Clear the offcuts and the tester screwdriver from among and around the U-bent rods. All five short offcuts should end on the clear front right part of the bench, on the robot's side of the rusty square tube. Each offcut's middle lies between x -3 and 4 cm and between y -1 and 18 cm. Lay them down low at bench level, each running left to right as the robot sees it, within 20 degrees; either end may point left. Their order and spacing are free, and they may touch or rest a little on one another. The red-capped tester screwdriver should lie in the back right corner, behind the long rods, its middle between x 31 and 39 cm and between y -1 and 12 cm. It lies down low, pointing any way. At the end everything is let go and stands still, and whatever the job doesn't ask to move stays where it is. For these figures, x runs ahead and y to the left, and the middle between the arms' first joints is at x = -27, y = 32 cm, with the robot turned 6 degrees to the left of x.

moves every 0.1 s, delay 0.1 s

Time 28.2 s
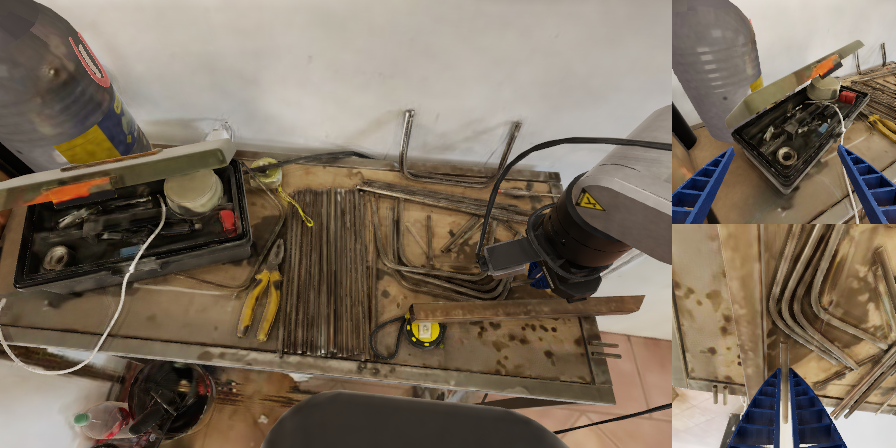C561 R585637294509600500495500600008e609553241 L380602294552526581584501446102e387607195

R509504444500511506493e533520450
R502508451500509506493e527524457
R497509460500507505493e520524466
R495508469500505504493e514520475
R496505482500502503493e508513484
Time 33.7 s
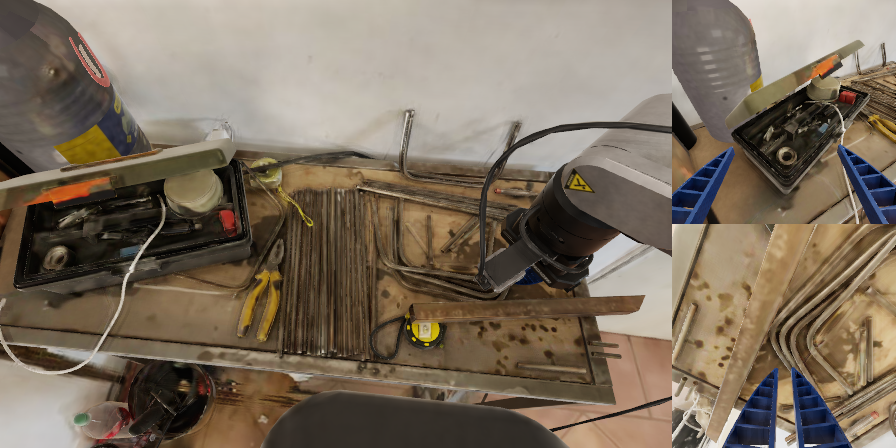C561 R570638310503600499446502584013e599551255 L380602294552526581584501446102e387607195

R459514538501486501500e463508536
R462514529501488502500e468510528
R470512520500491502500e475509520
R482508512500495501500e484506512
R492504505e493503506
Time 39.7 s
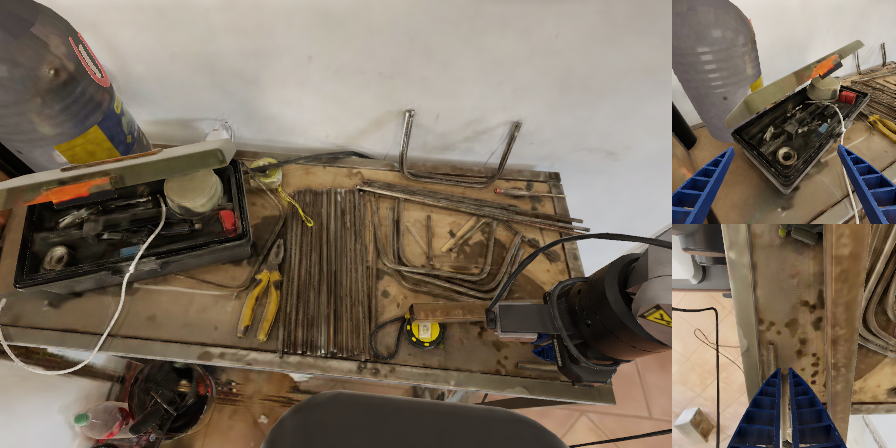C561 R577640277500600500509500600007e616556229 L380602294552526581584501446102e387607195

R500515499
R500514499
R500514498
R500515498
R500515498
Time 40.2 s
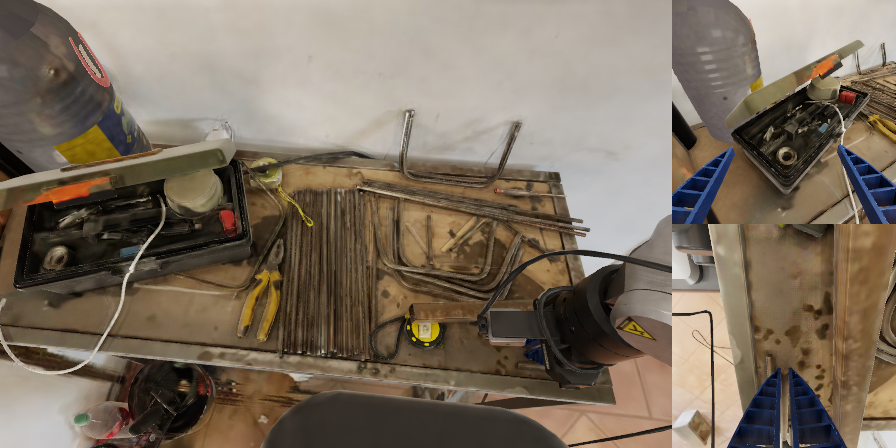C561 R577647277500600501509499600007e616556231 L380602294552526581584501446102e387607195

R500514498
R500514499
R500510499
R500506498
R500503499500500500514
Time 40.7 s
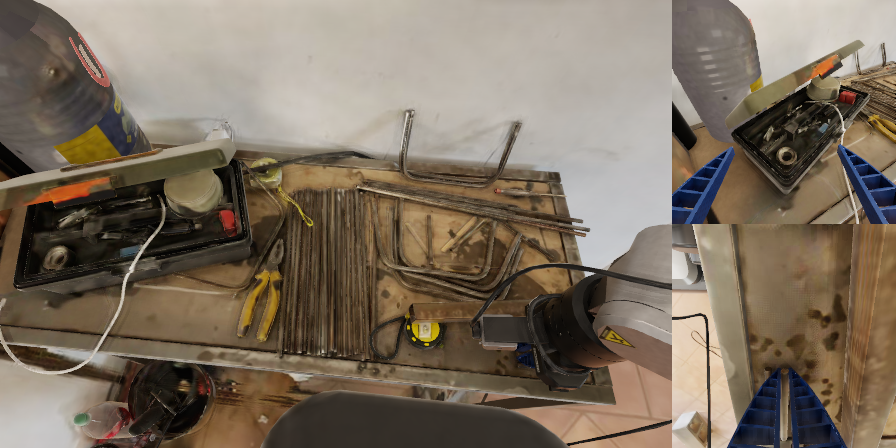C561 R577652277500600500509500600007e616557233 L380602294552526581584501446102e387607195

R500501499500500500505
hold
hold
hold
hold
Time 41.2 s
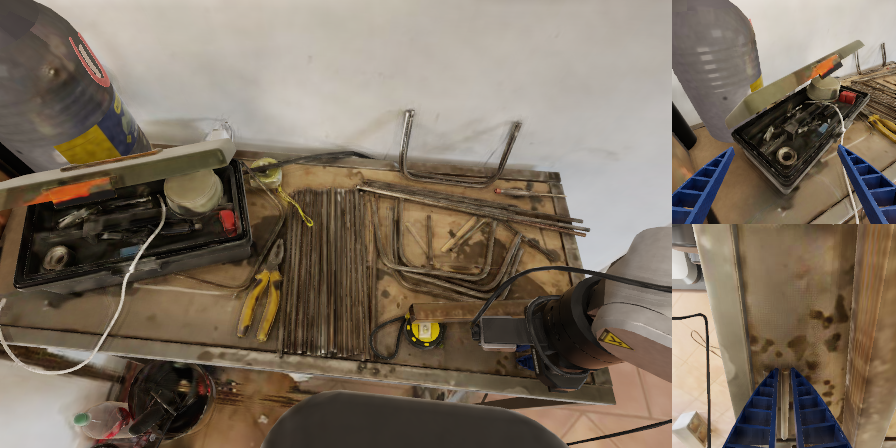C561 R577652277500600500509500600013e616557232 L380602294552526581584501446102e387607195

hold
R500495500
R500489500
R500485502
R500484503
R500484503501492500510
R499485503501484500509
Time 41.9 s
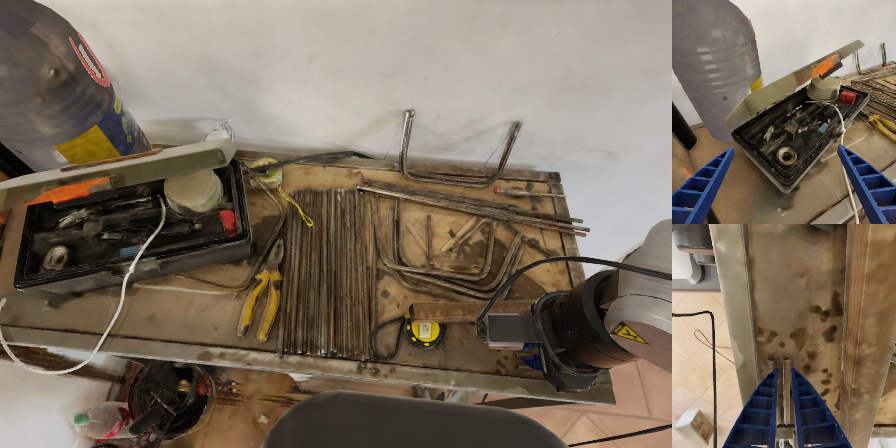C561 R577646276500600499504501600016e616556230 L380602294552526581584501446102e387607195

R499485502501482500506
R500485502501481500500
R500484502501481501500e499495494
R500484502501482501500e498495494
R501490503501490500500
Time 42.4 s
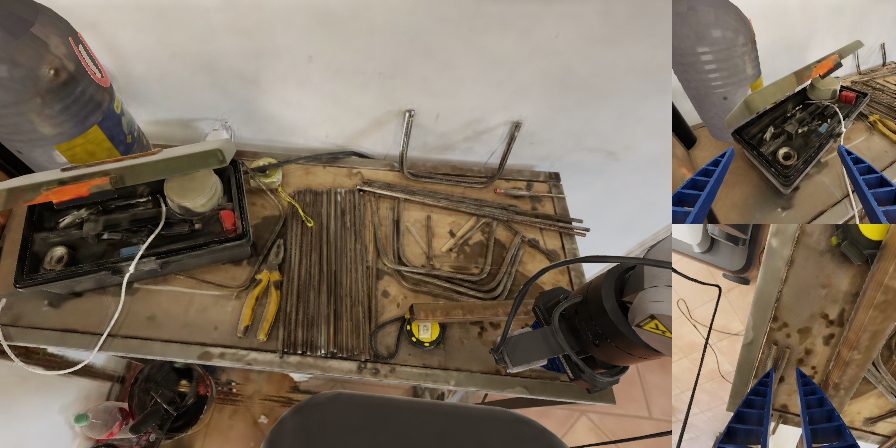C561 R577639277500600500470500595021e617556228 L380602294552526581584501446102e387607195

R500496502
hold
hold
R501500502e498497503
R502499507499499499500e495494507
R503497514498498499500e492491513
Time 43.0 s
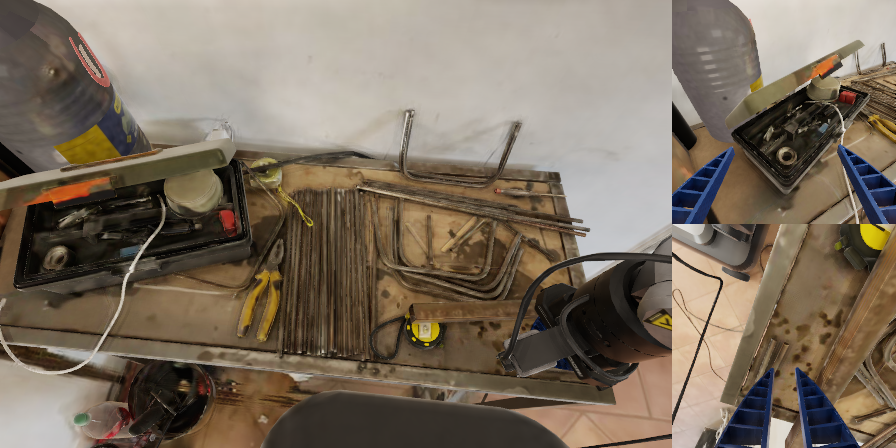C561 R577638278500600500467500594021e615554229 L380602294552526581584501446102e387607195

R504496521497498499500e488489518
R504496528497497499500e484487523
R503497534497496500500e480487528
R502498539498495500500e477489531
R501500544499494499500e474492535
